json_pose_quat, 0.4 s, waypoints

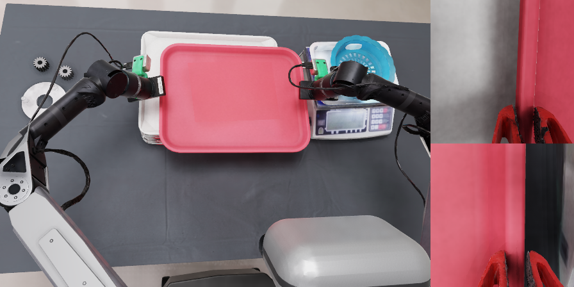R 555 -204 177, 27 -1 -96, -3 -100 0, 9. L 570 234 173, 26 -45 -85, -2 -89 46, 9. Camera 183 206 1010, 27 -14 -95, -7 -99 13
{"right": {"position": [0.555, -0.204, 0.177], "rotation": [0.005, 0.990, -0.016, 0.137], "gripper": 0.009}, "left": {"position": [0.570, 0.234, 0.173], "rotation": [0.238, 0.962, 0.021, 0.129], "gripper": 0.009}}

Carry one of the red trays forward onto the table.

{"right": {"position": [0.438, -0.312, 0.177], "rotation": [0.004, 0.990, -0.017, 0.139], "gripper": 0.000}, "left": {"position": [0.451, 0.128, 0.173], "rotation": [0.242, 0.962, 0.018, 0.130], "gripper": 0.000}}
